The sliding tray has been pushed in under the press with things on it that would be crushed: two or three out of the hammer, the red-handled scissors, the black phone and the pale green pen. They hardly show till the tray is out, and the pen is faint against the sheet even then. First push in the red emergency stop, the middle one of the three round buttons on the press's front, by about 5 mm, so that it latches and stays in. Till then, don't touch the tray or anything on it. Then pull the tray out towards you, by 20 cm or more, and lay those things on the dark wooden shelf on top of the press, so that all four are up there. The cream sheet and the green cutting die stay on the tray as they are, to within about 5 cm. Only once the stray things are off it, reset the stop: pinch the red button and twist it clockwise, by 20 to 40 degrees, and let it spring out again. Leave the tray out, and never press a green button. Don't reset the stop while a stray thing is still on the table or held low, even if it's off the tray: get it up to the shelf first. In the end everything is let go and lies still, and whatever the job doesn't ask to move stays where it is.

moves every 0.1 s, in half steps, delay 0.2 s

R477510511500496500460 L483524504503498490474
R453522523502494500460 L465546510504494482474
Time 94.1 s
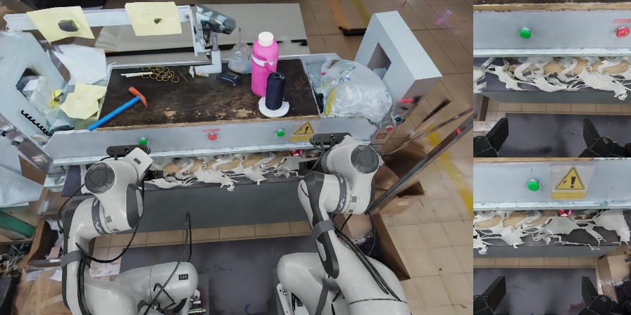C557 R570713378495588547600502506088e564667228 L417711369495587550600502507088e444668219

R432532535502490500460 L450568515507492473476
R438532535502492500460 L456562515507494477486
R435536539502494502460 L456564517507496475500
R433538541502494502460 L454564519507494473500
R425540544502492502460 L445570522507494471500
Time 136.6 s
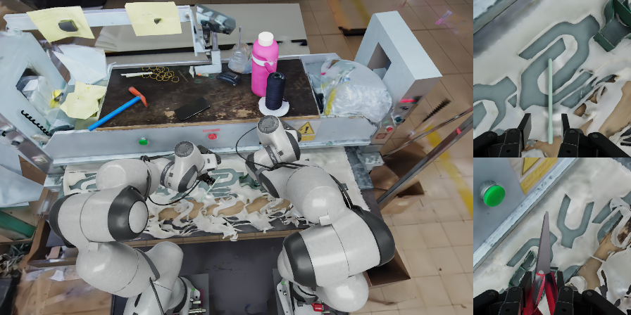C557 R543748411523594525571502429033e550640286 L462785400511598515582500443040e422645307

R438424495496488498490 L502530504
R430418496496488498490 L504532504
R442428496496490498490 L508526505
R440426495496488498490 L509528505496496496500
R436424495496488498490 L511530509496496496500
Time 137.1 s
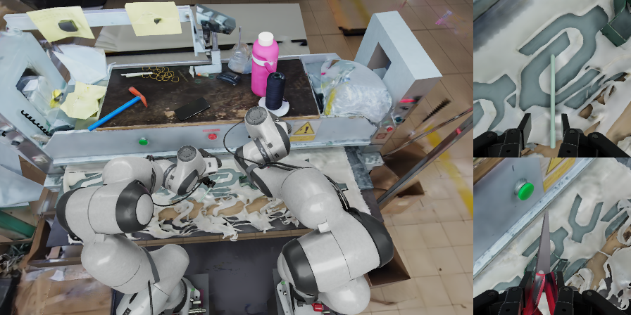C557 R532738412522594527574502433033e549640284 L461790399508598516582503443040e424647312

R432420494496488498490 L511532511496496496500
R440430493496490498490 L511528509498496496500
R446436494496490498490 L511526509
R452444495496492498490 L509524509
R456450495496492498490 L507522511
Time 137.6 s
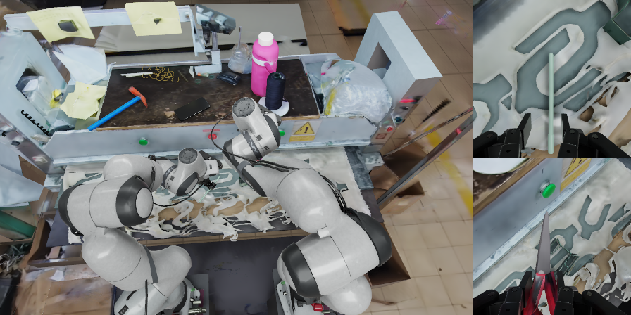C557 R523729413521594528577502436033e548641283 L462794399508598515582502443040e422648315

R458454495496492498490 L507520511
R464460494494494497490 L507518511
R468464494494494497490 L507516511
R472466495494494499490 L507514511
R474468495494494499490 L507514511
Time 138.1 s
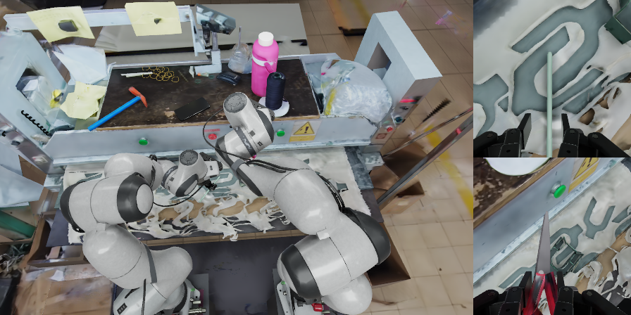C557 R516722413520593529579502439033e548641284 L462797399509598516582502443040e422650318

R474468495496494498490 L507512511
R475468493496494498490 L505514511
R477470491496494498490 L505512511
R483474490494496497490 L505510511
R487478490494496497490 L505508511
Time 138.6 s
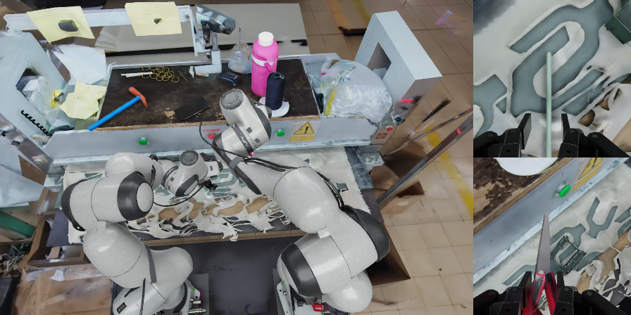C557 R513720414519594530580502440033e548641285 L463798399509598515582502443040e421651319

R489480493494496497490 L505508511
R491482493 L505506509
R491480491 L504506504
R491482493 L502504502
R492486495
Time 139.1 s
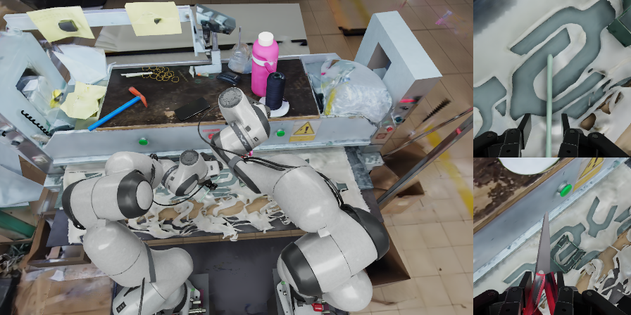C557 R512719413520594529581501441033e548640285 L463799400509598515583501444040e421652321

R496494498
hold
R500504500
R502504500
hold
